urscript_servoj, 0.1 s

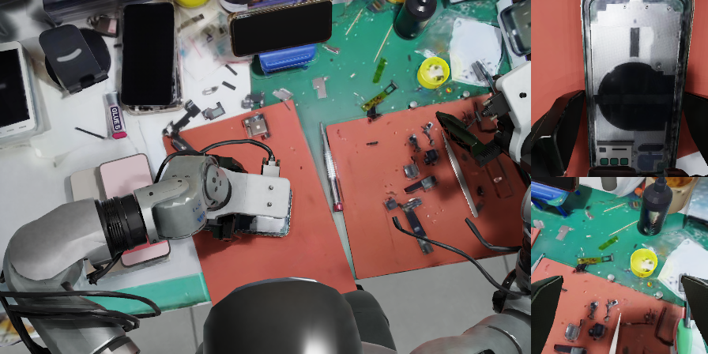R joints -30 -45 -29 -21 -9 77 79, 306 -259 140, 70 37 -62, 42 -91 -7, 82. L joints -91 50 -85 -19 -40 55 -43, 229 40 21, -8 -26 -96, -97 23 2, 70. Camera 110 18 910, 17 -2 -99, -13 -99 0
servoj([-0.5191, -0.7773, -0.5045, -0.3736, -0.1516, 1.3485, 1.3867]) # right
rq_move(0) # right
servoj([-1.5916, 0.8699, -1.4762, -0.3398, -0.6964, 0.9611, -0.7541]) # left
rq_move(36) # left

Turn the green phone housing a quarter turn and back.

servoj([-1.5148, 0.8350, -1.3010, -0.3717, -0.8910, 1.2151, -0.5226]) # left
rq_move(70) # left
